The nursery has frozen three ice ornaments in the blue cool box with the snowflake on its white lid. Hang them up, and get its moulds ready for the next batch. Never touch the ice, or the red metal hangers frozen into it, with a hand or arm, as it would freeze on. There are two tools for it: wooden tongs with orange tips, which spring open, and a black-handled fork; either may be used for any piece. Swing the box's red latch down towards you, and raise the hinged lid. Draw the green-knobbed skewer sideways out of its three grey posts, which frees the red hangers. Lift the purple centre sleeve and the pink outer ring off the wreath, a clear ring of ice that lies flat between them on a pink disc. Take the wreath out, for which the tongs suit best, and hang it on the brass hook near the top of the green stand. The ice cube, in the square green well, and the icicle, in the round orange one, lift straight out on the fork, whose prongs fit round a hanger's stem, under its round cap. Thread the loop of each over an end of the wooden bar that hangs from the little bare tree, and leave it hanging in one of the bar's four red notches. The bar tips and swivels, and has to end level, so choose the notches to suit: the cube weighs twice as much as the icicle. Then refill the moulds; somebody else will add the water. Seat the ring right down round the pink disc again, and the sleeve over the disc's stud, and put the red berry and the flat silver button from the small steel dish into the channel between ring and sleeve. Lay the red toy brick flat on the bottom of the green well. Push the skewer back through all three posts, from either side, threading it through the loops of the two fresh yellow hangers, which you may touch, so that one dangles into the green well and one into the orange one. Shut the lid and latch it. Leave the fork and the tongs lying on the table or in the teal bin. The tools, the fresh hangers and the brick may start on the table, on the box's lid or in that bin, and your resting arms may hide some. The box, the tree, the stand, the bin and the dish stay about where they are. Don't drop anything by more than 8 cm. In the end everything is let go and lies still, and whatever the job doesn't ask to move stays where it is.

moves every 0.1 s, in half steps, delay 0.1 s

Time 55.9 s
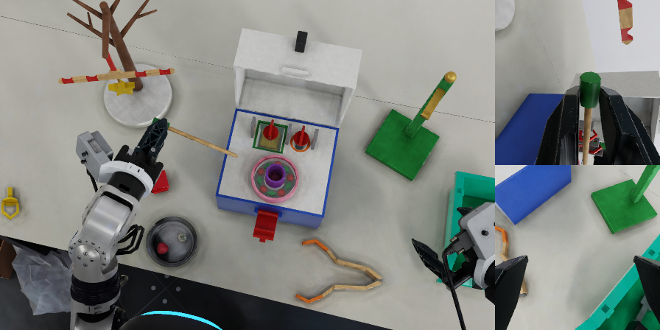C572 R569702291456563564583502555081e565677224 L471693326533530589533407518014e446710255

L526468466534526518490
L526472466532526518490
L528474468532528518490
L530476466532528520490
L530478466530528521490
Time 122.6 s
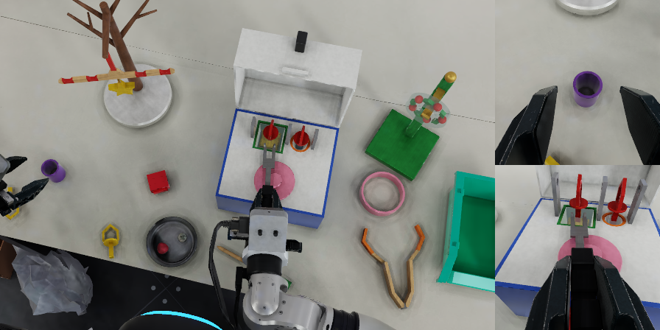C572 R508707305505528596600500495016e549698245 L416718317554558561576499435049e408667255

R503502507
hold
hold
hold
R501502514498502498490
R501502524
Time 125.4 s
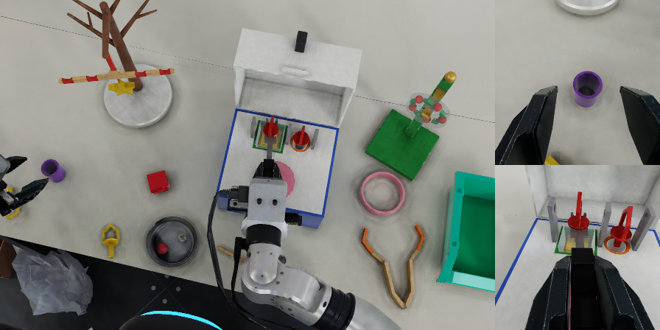C572 R509703315507528596600499493016e546698249 L416718317554558561576499435049e408667255

R502450481500488500490
R500456459500482500490
R481464443504476501490
R461470436505474505490
R467484457503482506490
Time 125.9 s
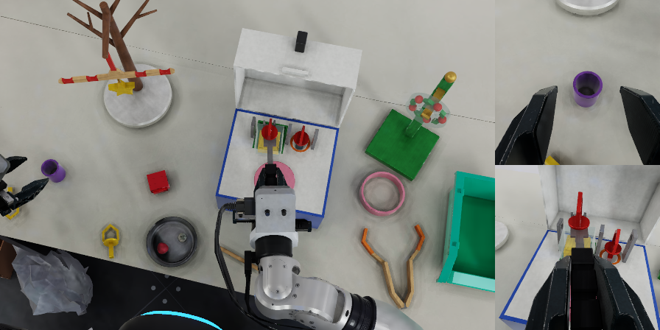C572 R508693308496525597600499504016e550694249 L416718317554558561576499435049e408667255

R456490474503482504490
R442494483500482502490
R436492484500480502490e462522524
R446500515496484499490e465508531
R456508545493486493490
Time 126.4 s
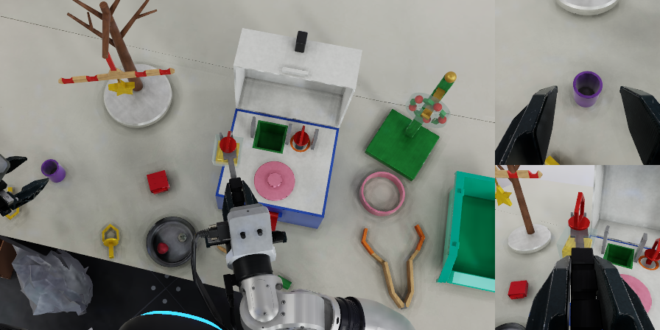C572 R496689303480522595598504520016e547695252 L416718317554558561576499435049e408667255

R466510555490490492490
R475516562489492494490
R483516572489494494490
R489512571491496494490
R490506563493498497490
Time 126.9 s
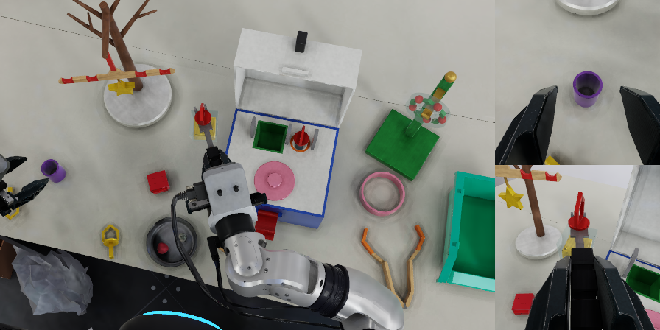C572 R489689316473527592596500528016e541692260 L416718317554558561576499435049e408667255

R492502553498498498490
R493498548
R498496541
R497498529
R498496523500500500490
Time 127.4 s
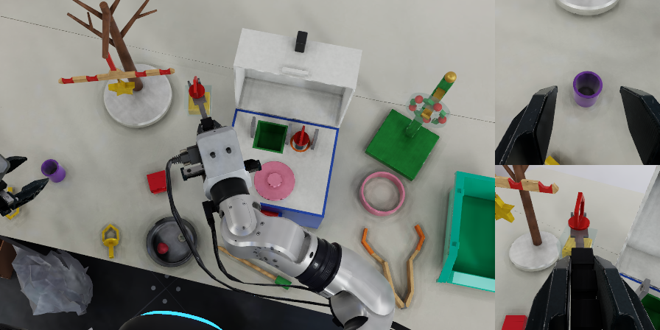C572 R487690326472529591595499530016e538688265 L416718317554558561576499435049e408667255

R496494519
R496492519
R496494519502500502490
R498492521
R496490519504500501490
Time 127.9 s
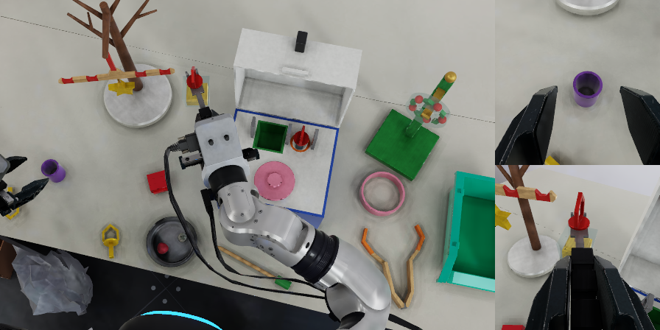C572 R486689329471529591595500531016e537687266 L416718317554558561576499435049e408667255

R496492513
R498496509
R499496506
R499496504
R498494502
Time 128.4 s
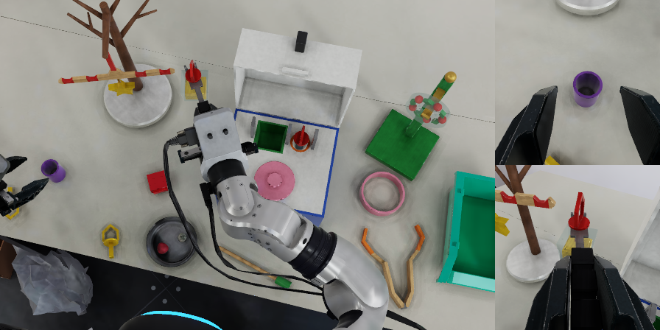C572 R485689331471529591595500531016e536686267 L416718317554558561576499435049e408667255

R498494502
R500496502
hold
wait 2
R486498501
R471496499500498498490
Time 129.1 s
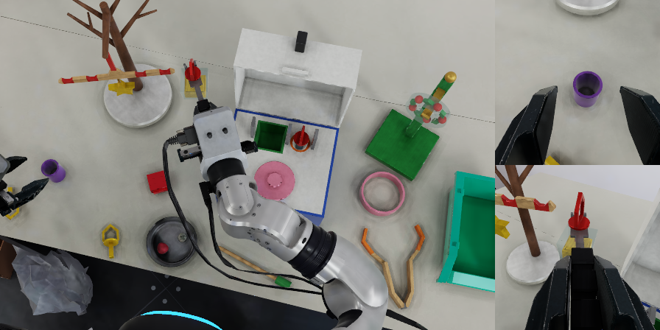C572 R485688332471528592595499531016e535686267 L416718317554558561576499435049e408667255

R461498499
R458502496
R458506496
R456504496
R457504498
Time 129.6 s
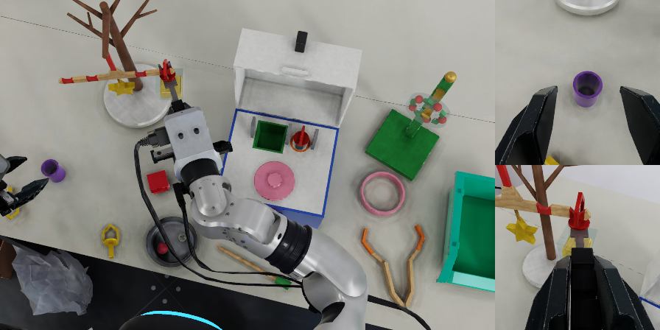C572 R475687331469528591595499533016e528685269 L416718317554558561576499435049e408667255

R459504498
R477504498
R485510499
R485516499
R485522499
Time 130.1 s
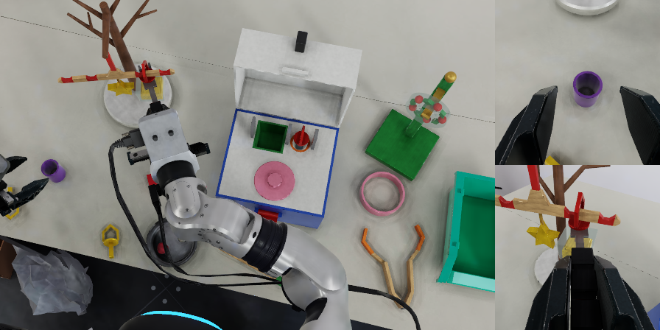C572 R468688331470527591595499531016e522685270 L416718317554558561576499435049e408667255

R491526498
R498526498
R500520498
R498518498
R498520498
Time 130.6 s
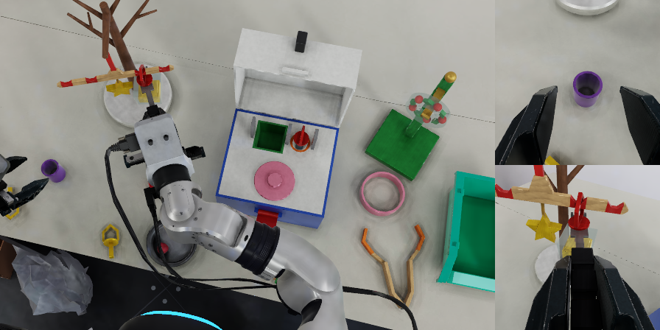C572 R467691330471527592595498531016e521687270 L416718317554558561576499435049e408667255

R498524498
R497522496
R497518496
R497514496
R499512496
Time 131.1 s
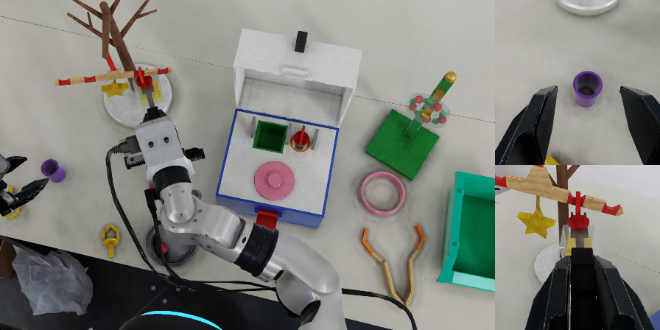C572 R467693331471526592595498531016e520688269 L416718317554558561576499435049e408667255

R499512496
R499512496
R499510496
R499506496
R500504498
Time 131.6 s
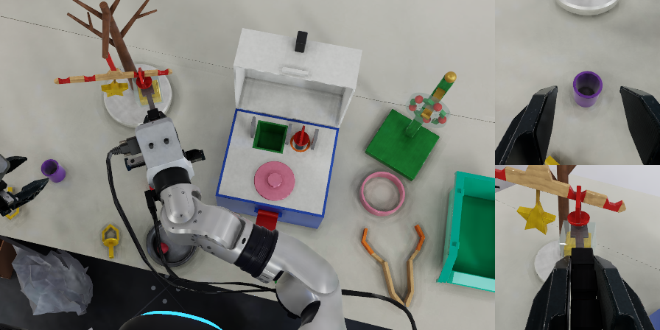C572 R467694330471528592595498531016e521688269 L416718317554558561576499435049e408667255

hold
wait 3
R507500482
R511500463
R514498446
R518496444500496500490
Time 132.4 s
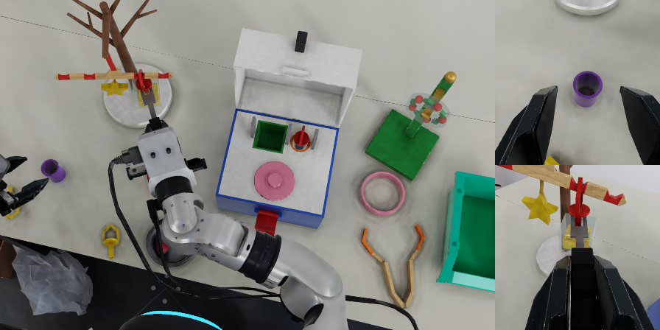C572 R468695326470528591595498531016e523690268 L416718317554558561576499435049e408667255

R531498441502494500490
R543502439502492500490
R530500455502494502490
R530500457502492502490
R542504455505492503490
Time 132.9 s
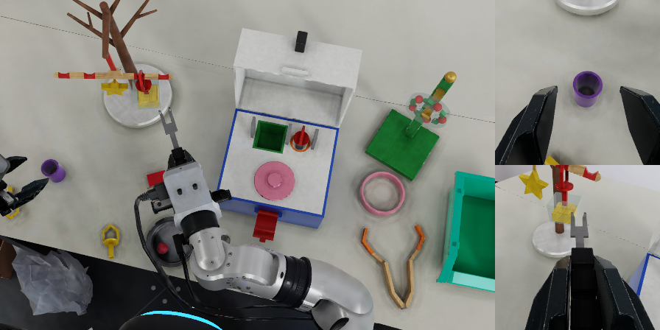C572 R476696315468527591594498534016e534694262 L416718317554558561576499435049e408667255

R551506458504494501490
R549500460505492507490
R556502465506492509490
R567502469506494509490
R563492469506496511490
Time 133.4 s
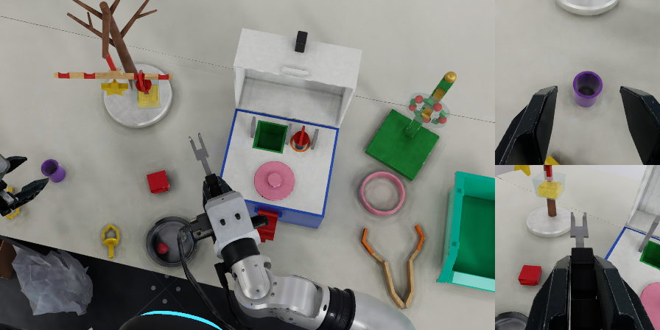C572 R491700306464526590593499537016e549694249 L416718317554558561576499435049e408667255

R565490469503502514490
R566490471502504512490e544478422
R568492475500510508490
R572492480498516502490
R572494482498518500490
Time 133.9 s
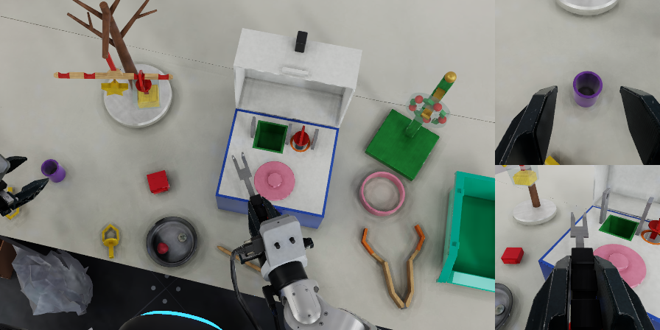C572 R506701299467526591594504533016e559689234 L416718317554558561576499435049e408667255

R544496487498510502490
R538500497498510500490
R537504503498512498490
R545514503493514495490
R542514504495514495490
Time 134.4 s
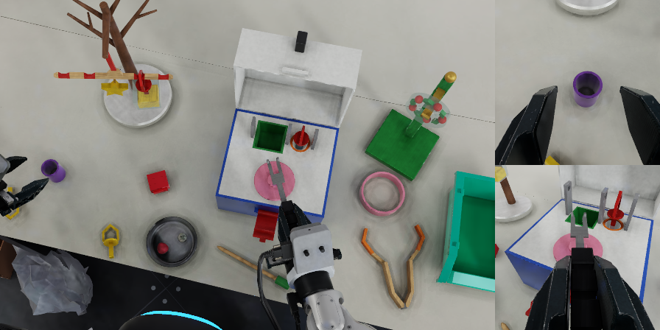C572 R516701298476528593597503524016e563683227 L416718317554558561576499435049e408667255

R538512505495512497490
R531510504495510497490
R527508505495508497490
R523510504495506497490
R523510504497506496490
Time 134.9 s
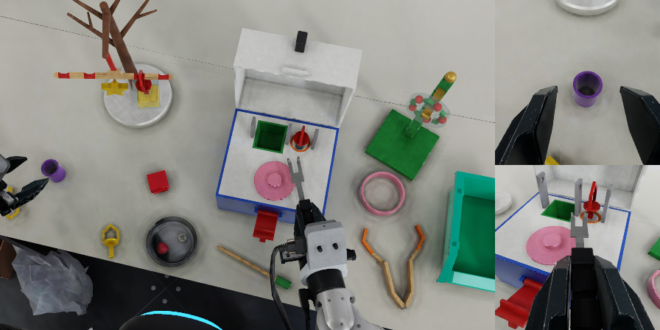C572 R522703299483531594598501518016e564681226 L416718317554558561576499435049e408667255

R523510504497508496490
R521508502498506498490
R515506501
R510504500
R506502501
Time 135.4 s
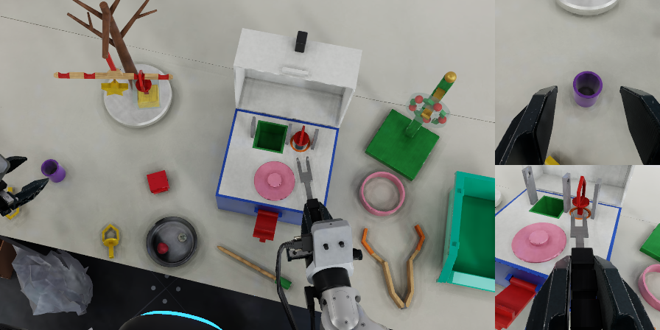C572 R525704299486532594599500515016e564680225 L416718317554558561576499435049e408667255

R506502501
R506502501
R506502499
R504502499
hold
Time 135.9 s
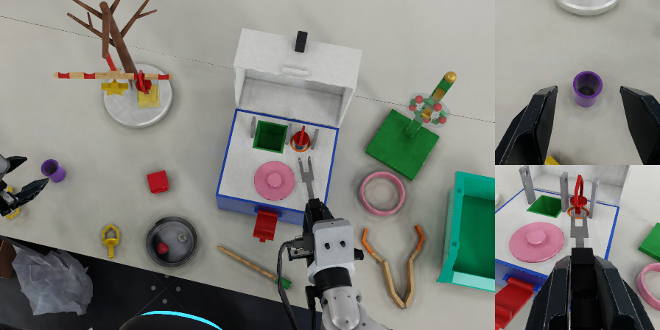C572 R526704299487532594599500514016e564680225 L416718317554558561576499435049e408667255

hold
hold
R495504507502506500490
R490508514502510500490
R489510514501510496490
R494512509499506494490
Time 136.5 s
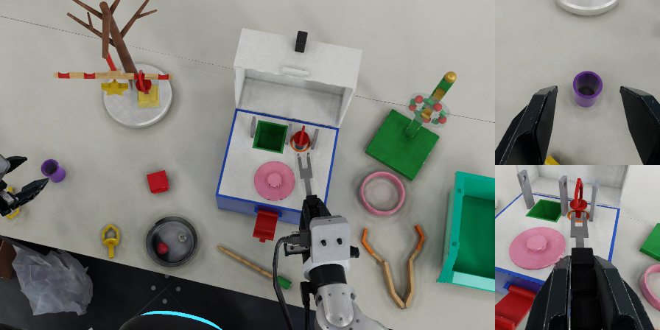C572 R525704301490531594599501511016e563683227 L416718317554558561576499435049e408667255

R496510509
R496510511500502498490
R494510513
R494508513502502498490
R496504509
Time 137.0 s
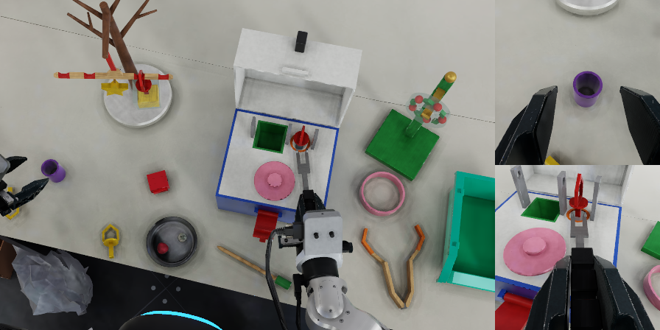C572 R524706303493532595600500508016e561687230 L416718317554558561576499435049e408667255

R496502503
hold
hold
hold
hold
hold
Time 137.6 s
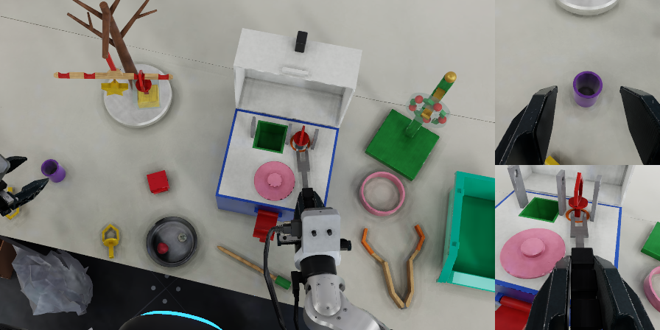C572 R524707304494531595600499507016e561688231 L416718317554558561576499435049e408667255

hold
hold
hold
R496498511500502500490
R496498521500504500490
R497502529498506500490
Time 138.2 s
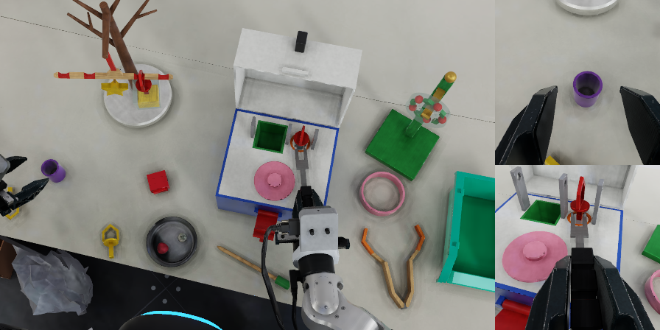C572 R523706305494530595600499507016e560689232 L416718317554558561576499435049e408667255

R501504528496508499490
R501504518
R501502516
R501500516500502502490
R501498516
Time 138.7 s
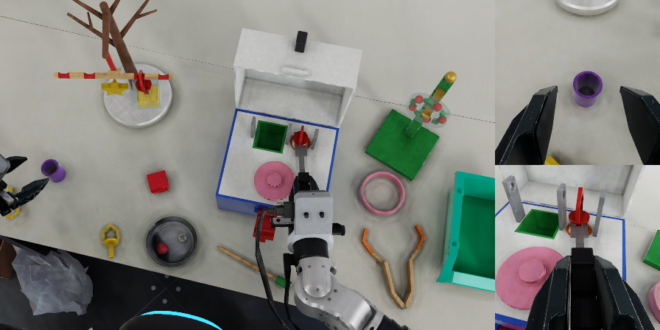C572 R522706310497531595600498503016e558691237 L416718317554558561576499435049e408667255

R502488508504500501490
R503476504506500501490
R502478500
R500482502
R502490502
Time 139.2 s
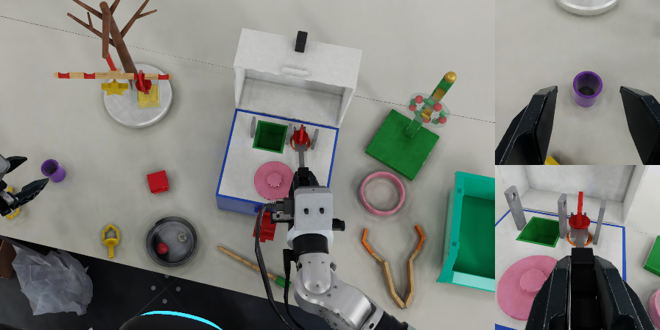C572 R522704311497529596600498504016e558691238 L416718317554558561576499435049e408667255

R503492504
R503494504
R503494504
R502494502
R502496502
hold
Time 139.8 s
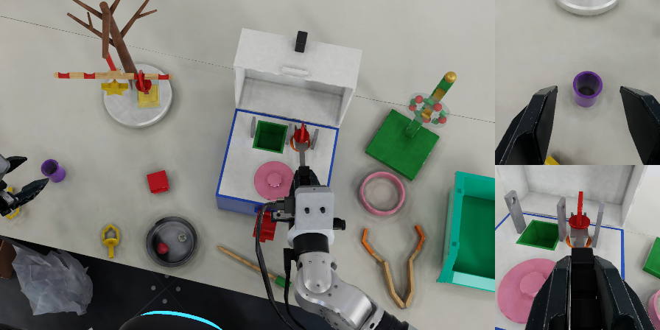C572 R522703312497529596600499503016e558690238 L416718317554558561576499435049e408667255

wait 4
R504476499500494500490
R506454501500488500490
R506434499500480500490
R504430499498478500490
R507428497498476502490
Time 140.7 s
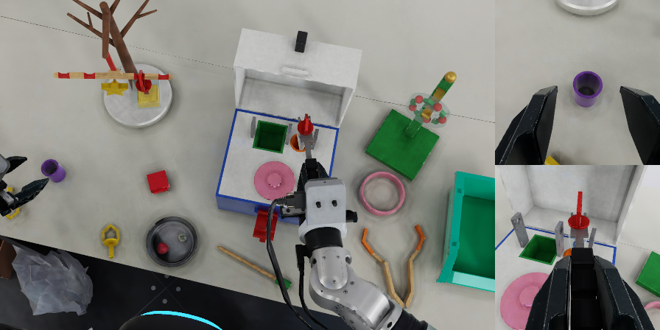C572 R524694312491528596599497510016e562682237 L416718317554558561576499435049e408667255

R505428493498476502490
R512450467501476504490
R516470444501474506490
R483470446505476505490
R439444467514476508490
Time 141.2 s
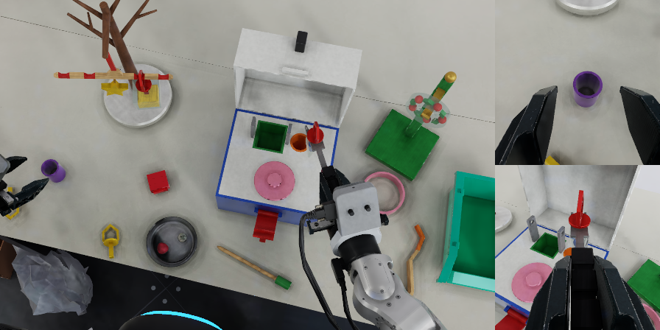C572 R528686305475532592596497527016e566667228 L416718317554558561576499435049e408667255

R435452482512482510490e502512508
R443478489501490506490
R440490495496492503490
R438496496494492501490
R440518497487496498490
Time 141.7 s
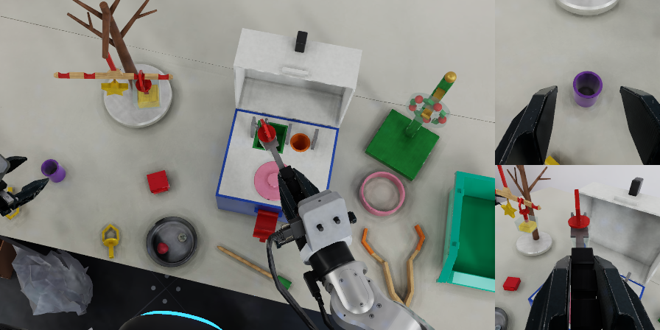C572 R512673302459519589591499541016e565668232 L416718317554558561576499435049e408667255

R437516502487496498490
R440514504489496498490
R440518507489498496490
R437514510491500498490
R441512511491500498490
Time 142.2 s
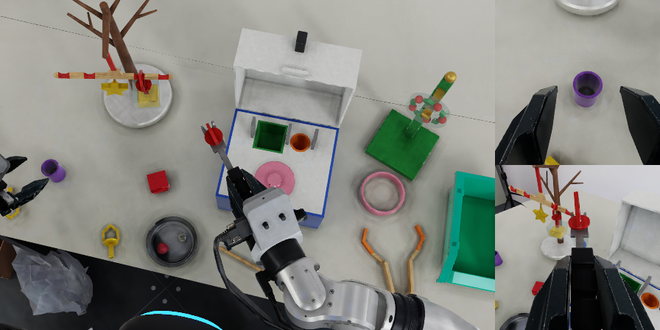C572 R493671301453520586588501548016e557674252 L416718317554558561576499435049e408667255

R441514513491500498490
R436510516493502497490
R438508516495500497490
R438508518
R437506522497504496490
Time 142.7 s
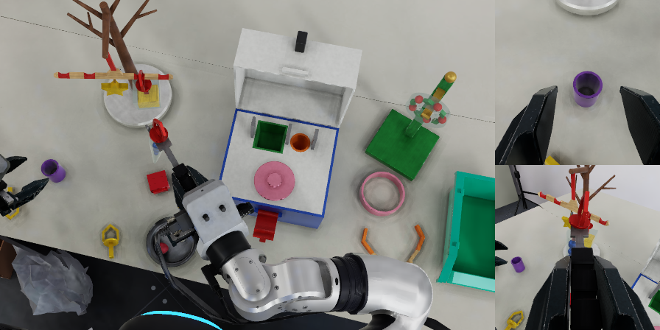C572 R479671302450523584586502551016e545675266 L416718317554558561576499435049e408667255

R436502518
R439504520498502498490
R435502521
R437502520
R435502523499502496490
